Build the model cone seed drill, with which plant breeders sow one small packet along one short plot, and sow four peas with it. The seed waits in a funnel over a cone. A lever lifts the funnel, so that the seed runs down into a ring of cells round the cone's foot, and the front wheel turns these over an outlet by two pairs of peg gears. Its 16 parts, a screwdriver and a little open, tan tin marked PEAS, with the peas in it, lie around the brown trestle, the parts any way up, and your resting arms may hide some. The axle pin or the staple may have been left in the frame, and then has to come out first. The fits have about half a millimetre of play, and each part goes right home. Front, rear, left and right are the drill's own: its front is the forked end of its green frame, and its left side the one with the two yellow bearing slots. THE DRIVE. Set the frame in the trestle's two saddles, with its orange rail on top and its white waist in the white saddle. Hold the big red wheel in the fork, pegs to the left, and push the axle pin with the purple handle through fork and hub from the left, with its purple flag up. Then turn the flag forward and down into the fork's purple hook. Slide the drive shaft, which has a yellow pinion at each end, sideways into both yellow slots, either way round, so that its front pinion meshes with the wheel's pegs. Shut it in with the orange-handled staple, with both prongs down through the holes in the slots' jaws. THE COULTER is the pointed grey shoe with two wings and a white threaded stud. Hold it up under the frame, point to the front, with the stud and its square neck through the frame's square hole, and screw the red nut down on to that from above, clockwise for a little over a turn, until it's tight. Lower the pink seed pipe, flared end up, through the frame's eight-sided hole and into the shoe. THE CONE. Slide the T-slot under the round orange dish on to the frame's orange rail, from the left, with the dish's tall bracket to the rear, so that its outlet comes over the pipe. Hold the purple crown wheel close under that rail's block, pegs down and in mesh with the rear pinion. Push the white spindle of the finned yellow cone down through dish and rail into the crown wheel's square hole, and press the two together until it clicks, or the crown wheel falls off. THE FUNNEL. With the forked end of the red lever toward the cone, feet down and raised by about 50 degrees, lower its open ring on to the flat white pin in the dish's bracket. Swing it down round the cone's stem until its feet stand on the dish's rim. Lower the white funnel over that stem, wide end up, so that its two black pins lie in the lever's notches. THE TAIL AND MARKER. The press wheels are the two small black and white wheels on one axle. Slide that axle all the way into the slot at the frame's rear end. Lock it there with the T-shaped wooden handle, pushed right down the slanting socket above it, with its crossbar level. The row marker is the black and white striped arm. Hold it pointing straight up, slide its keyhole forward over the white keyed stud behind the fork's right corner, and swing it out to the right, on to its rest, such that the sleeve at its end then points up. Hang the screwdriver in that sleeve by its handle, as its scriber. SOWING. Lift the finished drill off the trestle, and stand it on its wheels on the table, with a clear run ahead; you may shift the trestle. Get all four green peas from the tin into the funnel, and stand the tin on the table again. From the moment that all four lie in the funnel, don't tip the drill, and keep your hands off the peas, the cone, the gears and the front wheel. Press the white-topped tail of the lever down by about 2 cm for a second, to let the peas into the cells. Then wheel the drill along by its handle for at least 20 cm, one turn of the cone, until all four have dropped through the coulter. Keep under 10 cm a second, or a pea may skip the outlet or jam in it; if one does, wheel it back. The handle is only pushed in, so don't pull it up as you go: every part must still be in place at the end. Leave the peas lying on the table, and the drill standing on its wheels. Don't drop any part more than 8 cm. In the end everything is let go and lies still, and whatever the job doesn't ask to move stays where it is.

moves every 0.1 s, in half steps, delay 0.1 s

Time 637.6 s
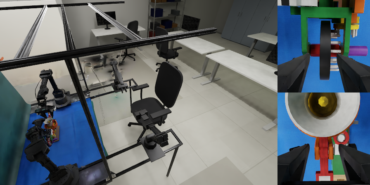C539 R294748455510596475408500462038 L301758409489597523592502538034

R501512498 L506508496
R501508498 L504506497
R501506498 L503504499
hold
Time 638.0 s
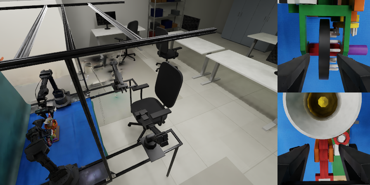C539 R294750455510597476408500461038 L302759409489597522592501538034

hold
hold
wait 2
R500498500501500498462 L500500500498500499466
R500498500500500500462 L500500500498500499466
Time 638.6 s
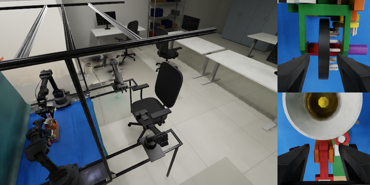C539 R294750455510597477408500461024 L302760409490597522592501538020

R500498500500500500477 L500498500500502500480
R500498500500502500480 L499498502500500500487
R500498500500502500479 L500498500500500500487
R500498500500500500479 L499498502500500500487
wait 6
R499498502 L500496500
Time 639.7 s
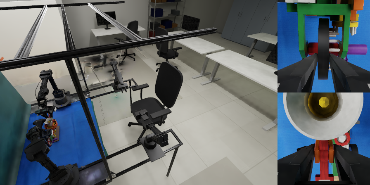C539 R294750455510597477408500461022 L302760409490597522592501538014

R498498504 L502496496498500499490
R498492504 L502492496
R499486502 L502488496
R499482502 L499484497
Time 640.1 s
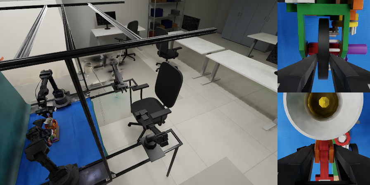C539 R294750455510597477408500461022 L302759409490597522593501538014

R499480502 L500480496
R500478500 L499480497
R501478498 L499480497
R500480500 L499484497
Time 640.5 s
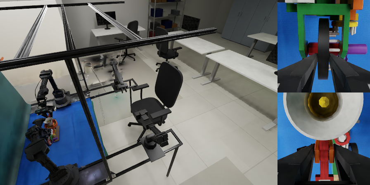C539 R294748455509597478408500461022 L302758409491597521593500538014

R500484500 L499486497
R500486500 L499488497
R501486498 L499488497
R501486498 L497488496
